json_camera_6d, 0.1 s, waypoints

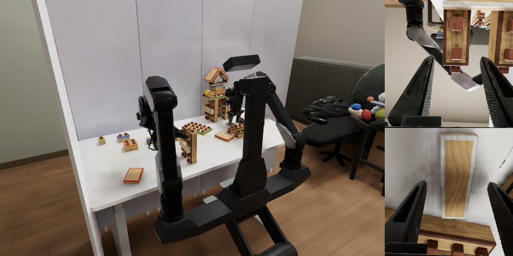R 262 -37 1506, -9 86 50, 75 -27 61, 62. L -40 29 1046, 77 31 56, -45 -35 82, 51. Camera 613, 0 -91 -41
{"right": {"position": [0.262, -0.037, 1.506], "rotation": [-0.659, -0.431, 0.617, 0.746, -0.271, 0.608], "gripper": 0.062}, "left": {"position": [-0.040, 0.029, 1.046], "rotation": [-0.448, 0.884, 0.132, -0.451, -0.351, 0.821], "gripper": 0.051}}

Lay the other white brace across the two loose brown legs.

{"right": {"position": [0.263, -0.026, 1.510], "rotation": [-0.656, -0.432, 0.619, 0.749, -0.268, 0.607], "gripper": 0.060}, "left": {"position": [-0.039, 0.029, 1.046], "rotation": [-0.455, 0.880, 0.136, -0.448, -0.358, 0.819], "gripper": 0.051}}
